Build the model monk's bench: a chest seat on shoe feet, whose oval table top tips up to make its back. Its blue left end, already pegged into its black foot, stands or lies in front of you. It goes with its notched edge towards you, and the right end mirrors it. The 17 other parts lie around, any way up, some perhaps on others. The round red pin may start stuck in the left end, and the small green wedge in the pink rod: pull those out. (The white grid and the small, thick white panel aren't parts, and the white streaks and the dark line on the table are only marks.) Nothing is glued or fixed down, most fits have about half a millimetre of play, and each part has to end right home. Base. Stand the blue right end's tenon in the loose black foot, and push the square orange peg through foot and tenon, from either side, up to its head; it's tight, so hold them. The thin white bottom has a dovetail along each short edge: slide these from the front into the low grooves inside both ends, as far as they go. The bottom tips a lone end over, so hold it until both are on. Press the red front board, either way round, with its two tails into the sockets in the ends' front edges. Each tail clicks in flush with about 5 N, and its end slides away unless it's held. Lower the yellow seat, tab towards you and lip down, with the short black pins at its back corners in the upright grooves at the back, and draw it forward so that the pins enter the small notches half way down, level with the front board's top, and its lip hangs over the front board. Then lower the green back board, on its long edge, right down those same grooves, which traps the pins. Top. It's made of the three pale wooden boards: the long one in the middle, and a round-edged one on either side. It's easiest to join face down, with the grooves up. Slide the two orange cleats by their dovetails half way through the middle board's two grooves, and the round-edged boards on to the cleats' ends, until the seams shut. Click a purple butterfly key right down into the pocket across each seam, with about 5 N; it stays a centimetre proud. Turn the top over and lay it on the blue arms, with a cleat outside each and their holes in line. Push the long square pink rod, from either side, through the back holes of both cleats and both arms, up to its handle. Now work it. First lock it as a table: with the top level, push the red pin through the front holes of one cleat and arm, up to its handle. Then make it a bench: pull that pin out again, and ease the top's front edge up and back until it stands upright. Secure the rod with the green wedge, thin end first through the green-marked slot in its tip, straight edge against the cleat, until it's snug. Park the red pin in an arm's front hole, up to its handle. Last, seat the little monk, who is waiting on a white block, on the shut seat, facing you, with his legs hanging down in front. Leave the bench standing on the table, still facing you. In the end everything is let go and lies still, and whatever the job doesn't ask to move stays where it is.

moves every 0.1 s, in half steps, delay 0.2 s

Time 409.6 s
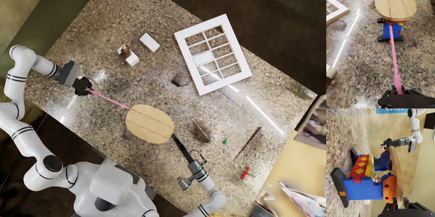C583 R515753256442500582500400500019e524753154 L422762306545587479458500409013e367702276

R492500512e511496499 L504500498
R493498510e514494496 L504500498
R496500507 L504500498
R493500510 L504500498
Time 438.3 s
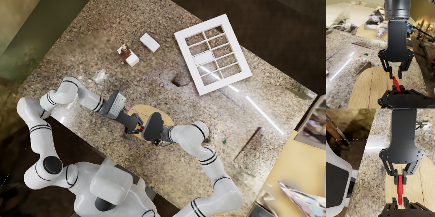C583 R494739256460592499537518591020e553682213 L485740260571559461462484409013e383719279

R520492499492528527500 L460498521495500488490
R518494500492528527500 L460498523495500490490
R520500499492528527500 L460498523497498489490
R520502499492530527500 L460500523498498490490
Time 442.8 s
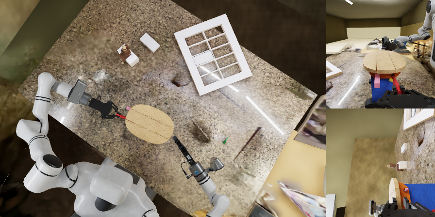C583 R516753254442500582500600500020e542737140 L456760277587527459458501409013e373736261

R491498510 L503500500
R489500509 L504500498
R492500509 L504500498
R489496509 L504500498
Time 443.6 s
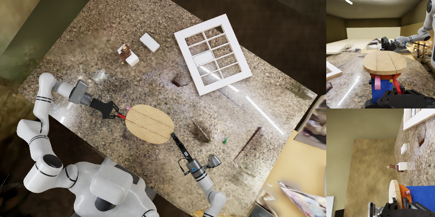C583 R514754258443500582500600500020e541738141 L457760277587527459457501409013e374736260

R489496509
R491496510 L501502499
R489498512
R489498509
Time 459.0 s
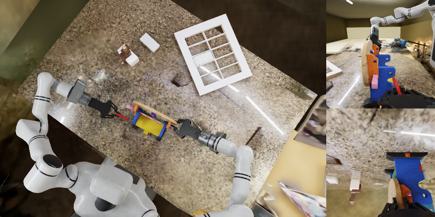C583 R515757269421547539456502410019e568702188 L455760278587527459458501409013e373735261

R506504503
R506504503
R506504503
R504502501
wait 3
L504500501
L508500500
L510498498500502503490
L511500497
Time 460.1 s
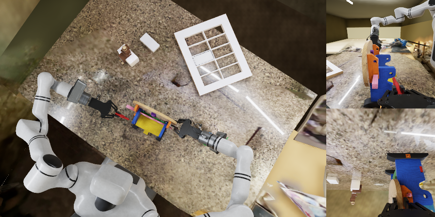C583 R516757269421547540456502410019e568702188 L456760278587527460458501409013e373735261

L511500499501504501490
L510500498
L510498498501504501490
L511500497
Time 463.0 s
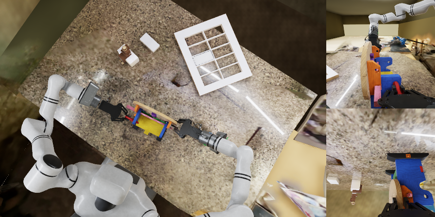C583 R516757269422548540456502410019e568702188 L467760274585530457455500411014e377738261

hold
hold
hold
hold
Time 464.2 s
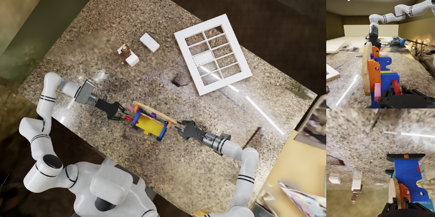C583 R521754266422548539456502410019e568700187 L462758276585530457455500410022e376736262

R541498478507480471500 L496494502
R538504478507478468500 L497494500
R538508478505478470500 L497494500
R537512479505476470500 L497492500
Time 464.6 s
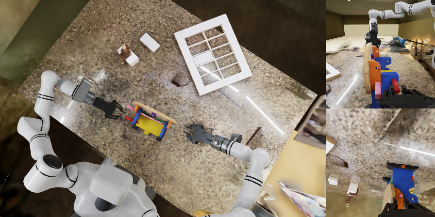C583 R530754261427560533468513406019e568694188 L461757277585530457455500410022e375735263

R539516481505476470500 L497492500
R539518484507476471500 L497492500
R540520482506476473500 L497494500
R540520482504476471500 L499494499
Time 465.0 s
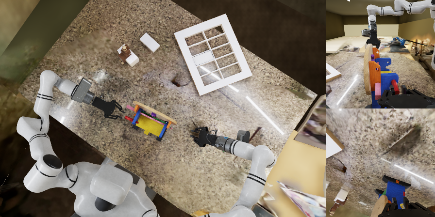C583 R538757257437574524489522403019e567689191 L460756277585530457455500411022e375734263

R539520484504476471500 L499492499
R540522485504476471500 L501494499
R542522486504476471500 L501496499
R543522488504476471500 L501500499
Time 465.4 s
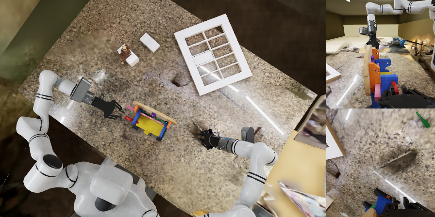C583 R547762253449585517510525404019e566686192 L460755277585530457455500411022e374734263

R545522489506474473500 L503502500
R546524487504474471500e501500496 L503504500
R546524487503474473500 L501506499
R546524487503474473500 L501506499
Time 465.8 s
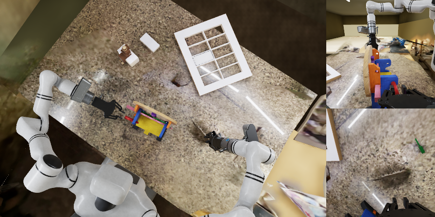C583 R556767251465593512532524408019e566684192 L460755277585530457455500411022e374734263

R549526487503476473500 L503506500
R548524489503474473500 L503506500
R549524487503474473500 L503506500
R545522492503476476500 L501506499
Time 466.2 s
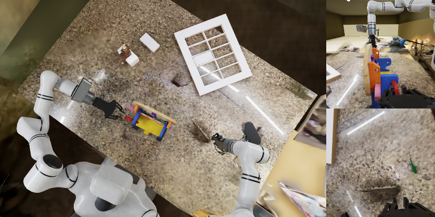C583 R566772248483598509553517417019e566683190 L461756277585530457455500411022e375735263

R539518492502480480500 L500504500
R531514493501482484500 L500504500
R515508495500490492500
R512508495501492493500
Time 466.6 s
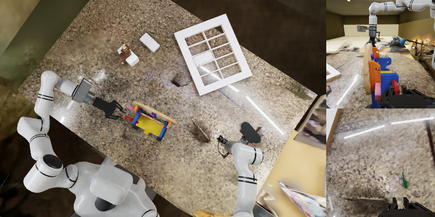C583 R575776247498600509568509427019e567682188 L461757277585530458455500410022e375735263

R515508498501492493500 L501502499
R515508495500492492500
R513506498501492493500
R511506497500492494500
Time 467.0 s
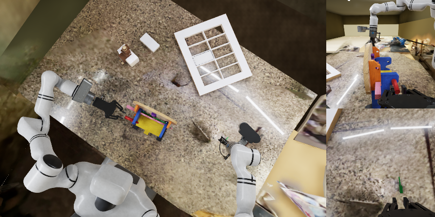C583 R578777246503599510572505431019e567682187 L461757277585530458455500410022e375735263

R514506496501494493500 L501502499
R511506497501494493500
R507504495498494496500
R503502497
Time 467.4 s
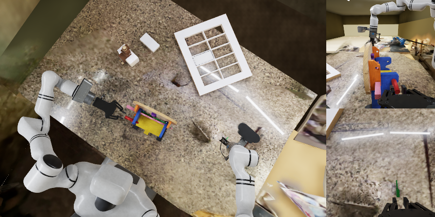C583 R581779246507599511576501435019e567682186 L461757277585530457455500411022e375735263

hold
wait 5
R501506501
R501512501
R500514503
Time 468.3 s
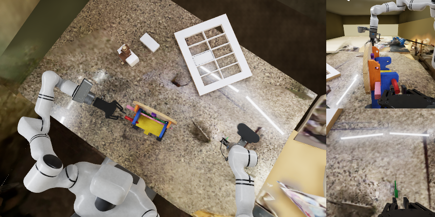C583 R582779245508599510577500436019e567682186 L461758277585530457455500411022e375735263

R500514500
R501514501
R501514501
R501514501
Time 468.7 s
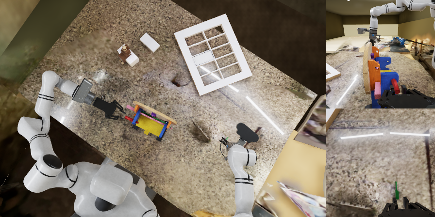C583 R582781245508599510577500437019e567684187 L461758277585530457455500411022e375735263

R500514500
R501514499
R501514501
R501514501
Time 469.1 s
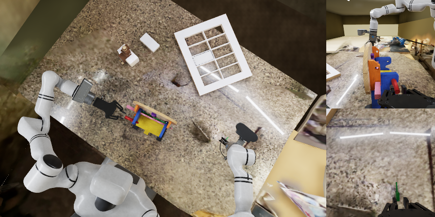C583 R582784246508599510577500437019e567685187 L461758277585530457455500411022e375735263

R501512501
R501514501
R501514501
R500514500
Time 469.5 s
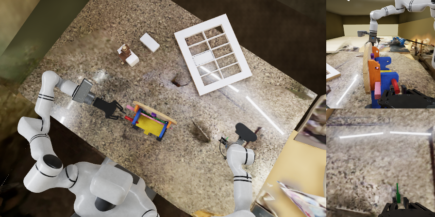C583 R582786246508599510577500437019e568687188 L461758277585530457455500411022e375735263

R501514501
R501514501
R500512500
R500508500
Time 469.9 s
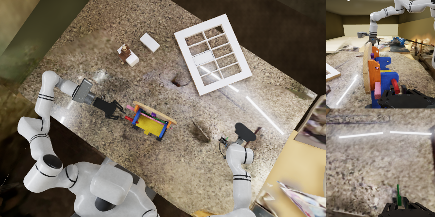C583 R583789246508599510577500436019e568688188 L461758277585530457455500411022e375735263

hold
hold
hold
hold
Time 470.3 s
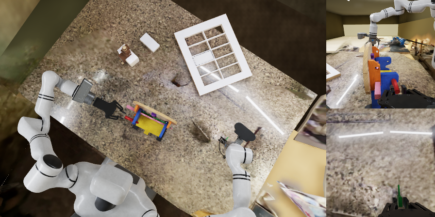C583 R582790246508599510577500436019e568689189 L461758277585530457455500411022e375735263

hold
R500500500500502500481
R500500500500502500481
R500500500500500500491
R500500500500500500494
R500498500500500500494
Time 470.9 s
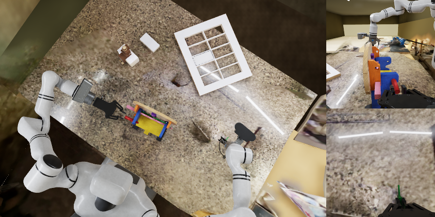C583 R583790246508599510577500436007e568689188 L461758277585530457455500411022e375735263

R500498500500500500494
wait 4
R500474500
R499448501
R490438505502508510493
R479442503500518521493
R469452499497524527493
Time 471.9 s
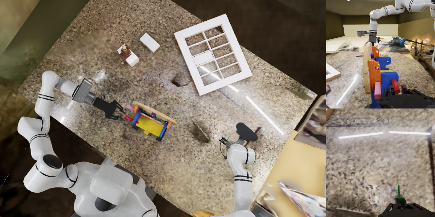C583 R582784246507599510576501435007e567686188 L461758277585530457455500411022e375735263

R458456502497524530493
R451464504497522530493
R447468506499522531493
R442470505498522533493
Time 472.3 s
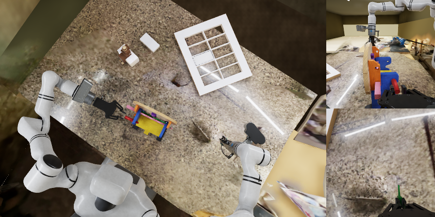C583 R575774246489599509563514424007e567684189 L461758277585530457455500411022e375735263

R444470506496522531493
R442472507496522531493
R441474509496522534493
R442474507496522534493
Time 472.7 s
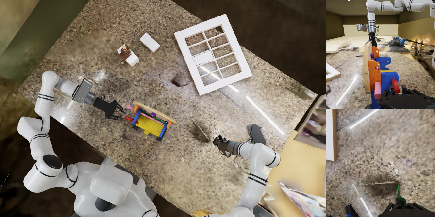C583 R563767247468594510545525414007e566685191 L461758277585530457455500411022e375735263

R444476506495522533493
R445476507495520533493
R447476509496520534493
R448476510496520534493
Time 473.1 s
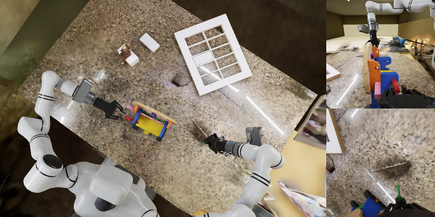C583 R552762249449585514525530408007e566688192 L461758277585530457455500411022e375735263

R449478509493520534493
R451478510493518534493
R452476511495518536493
R454478513493518534493e501542490
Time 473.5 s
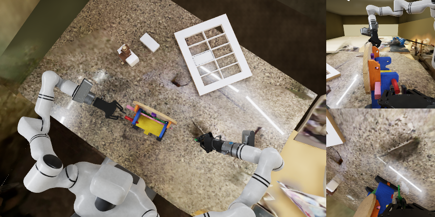C583 R541756251432570520503531405007e567693192 L461758277585530457455500411022e375735263

R457480512493518534493
R457484512492516536493
R458484514492516536493
R457482518494516537493
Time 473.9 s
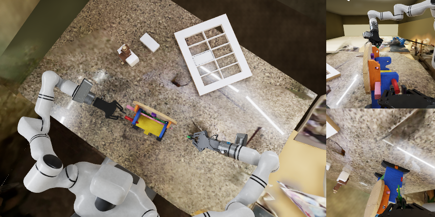C583 R532751254420553528483525405007e567700190 L461758277585530457455500411022e375735263

R460486518494518537493
R460492521494516537493
R461496519493514534493
R475498513495510520493
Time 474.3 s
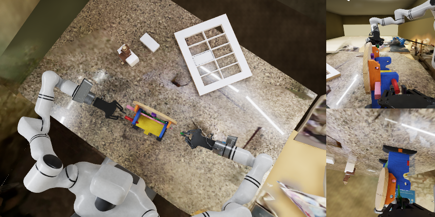C583 R524747258412532536467514407007e567708187 L461758277585530457455500411022e375735263

R478502510497508516493
R478504513497508519493
R477506511497506519493
R482504511496506513493
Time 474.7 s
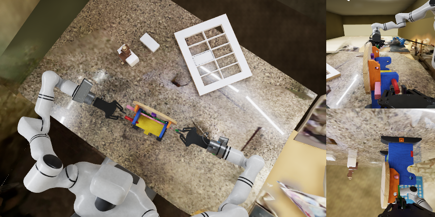C583 R518747261411519541459505409007e565715185 L461758277585530457455500411022e375735263

R488504508499504507493
R488506505
R489506506
R488508505
